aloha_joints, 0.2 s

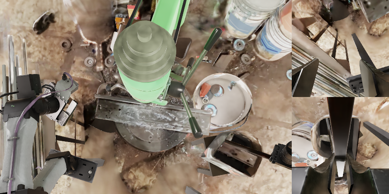R joints -25 100 65 -53 23 77, 261 -465 50, -13 -36 -92, -98 21 6, 17. L joints 26 66 53 -61 18 46, 199 376 133, 38 -16 -91, -38 -92 0, 75. Camera 119 24 965, 25 8 -96, 29 -96 0
[0.459, 1.143, 0.925, -1.068, 0.322, 0.807, 0.86, -0.431, 1.752, 1.136, -0.922, 0.394, 1.338, 0.20]

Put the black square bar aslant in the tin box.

[0.459, 1.143, 0.925, -1.068, 0.322, 0.807, 0.87, -0.439, 1.795, 1.082, -0.910, 0.538, 1.323, 0.00]
